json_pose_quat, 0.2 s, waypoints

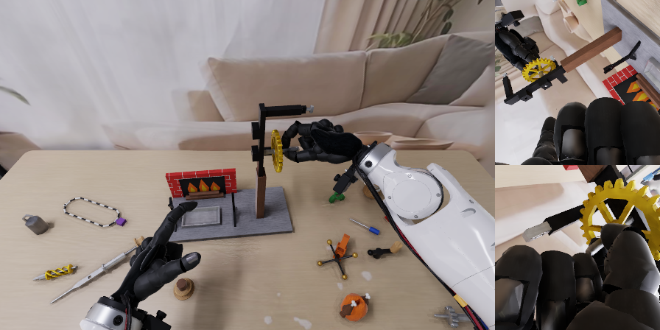R 571 -87 252, -8 97 -22, -98 -11 -14, 6, tips -1 -143 195, 13 -153 193, -4 -123 119, -5 -129 104, 21 -117 96. L 380 73 193, 26 -95 17, 95 23 -20, 94, tips -69 97 197, -43 217 202, -4 127 108, 4 136 94, 15 128 80. Camera 161 -10 622, 70 1 -72, 0 -100 -1
{"right": {"position": [0.571, -0.087, 0.252], "rotation": [0.457, -0.611, 0.487, 0.426], "gripper": 0.006, "thumb": [-0.001, -0.143, 0.195], "index": [0.013, -0.153, 0.193], "middle": [-0.004, -0.123, 0.119], "ring": [-0.005, -0.129, 0.104], "little": [0.021, -0.117, 0.096]}, "left": {"position": [0.380, 0.073, 0.193], "rotation": [0.557, 0.335, 0.550, -0.524], "gripper": 0.094, "thumb": [-0.069, 0.097, 0.197], "index": [-0.043, 0.217, 0.202], "middle": [-0.004, 0.127, 0.108], "ring": [0.004, 0.136, 0.094], "little": [0.015, 0.128, 0.080]}}

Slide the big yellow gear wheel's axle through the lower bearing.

{"right": {"position": [0.569, -0.081, 0.250], "rotation": [0.456, -0.610, 0.487, 0.428], "gripper": 0.000, "thumb": [-0.002, -0.144, 0.195]}}
